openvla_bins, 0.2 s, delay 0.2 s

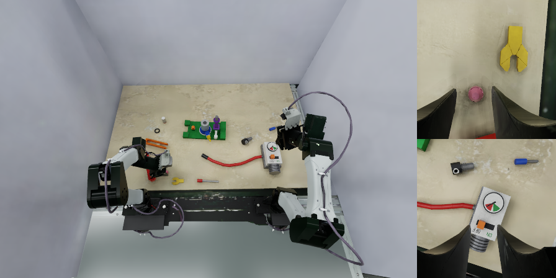R 314 3 851, -25 -25 93, 93 -32 16, 31. L -211 159 986, 72 30 62, 5 87 -49, 44. Camera 966, -1 -48 -88

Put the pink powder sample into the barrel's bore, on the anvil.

128 128 128 128 128 128 89 128 128 128 128 128 128 128
